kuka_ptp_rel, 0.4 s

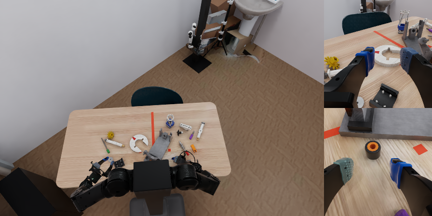R joints -3 45 -41 65 4 24 41, 169 -114 32, 41 76 -51, 88 -47 0, 51. L joints 20 -60 29 61 -24 -27 -80, 177 263 174, 77 -63 -1, -63 -77 0, 37. Camera -162 -38 1334, 50 -3 -86, -8 -100 -1

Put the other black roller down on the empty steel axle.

R: PTP_REL {A1 2.75, A2 -3.48, A3 -1.08, A4 -3.29, A5 -1.21, A6 0.12, A7 -0.60}
R: GRIP(51.6)
L: PTP_REL {A1 -0.15, A2 0.07, A3 0.17, A4 -0.14, A5 0.25, A6 -0.12, A7 -0.04}
L: GRIP(37.7)
